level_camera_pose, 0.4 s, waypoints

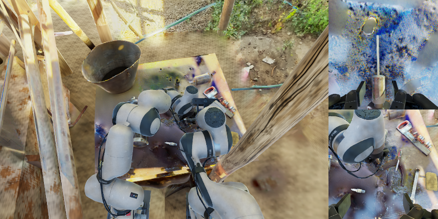R 171 887 492, 3 89 46, 100 -1 -5, 89. L 152 1253 703, 0 100 0, 93 0 36, 49. Camera 1273, -1 84 54, 100 1 0
R543722373503589546600499495089 L538813426500600500593500536049

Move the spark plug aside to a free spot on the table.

L536803424500600500592500538049
